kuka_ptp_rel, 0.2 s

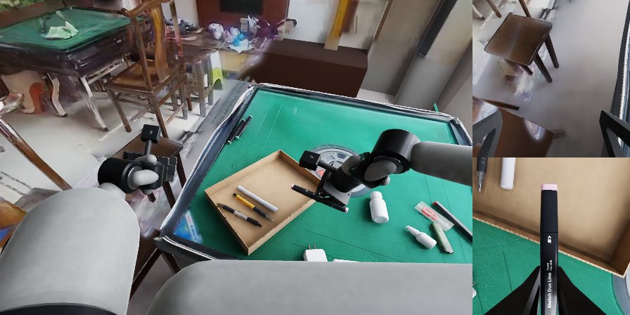R joints -38 62 -60 -119 35 49 -18, 427 -152 80, 18 30 -94, 87 -50 1, 14. L joints 15 41 8 -131 39 55 19, 519 311 104, 74 14 -66, 1 -98 -20, 89. Torso joints 637. Base. Camera 59 57 605, 70 2 -72, 2 -100 -1

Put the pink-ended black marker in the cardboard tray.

R: PTP_REL {A1 1.33, A2 -6.81, A3 1.65, A4 1.49, A5 4.86, A6 5.77, A7 6.47}
R: GRIP(0.0)
